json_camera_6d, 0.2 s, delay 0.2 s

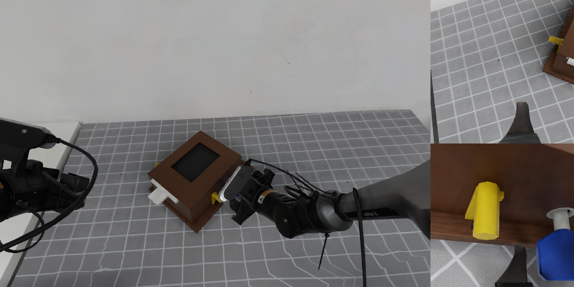R 64 119 621, -36 -3 93, 61 -77 21, 58. L -245 61 398, 8 1 100, 96 26 -7, 45. Camera 597, -3 -66 -75
{"right": {"position": [0.064, 0.119, 0.621], "rotation": [-0.709, -0.643, -0.290, 0.609, -0.765, 0.209], "gripper": 0.058}, "left": {"position": [-0.245, 0.061, 0.398], "rotation": [0.259, -0.966, -0.013, 0.963, 0.259, -0.075], "gripper": 0.045}}

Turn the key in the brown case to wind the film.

{"right": {"position": [0.063, 0.116, 0.621], "rotation": [-0.705, -0.644, -0.297, 0.610, -0.765, 0.208], "gripper": 0.059}, "left": {"position": [-0.245, 0.061, 0.398], "rotation": [0.259, -0.966, -0.011, 0.963, 0.259, -0.075], "gripper": 0.045}}
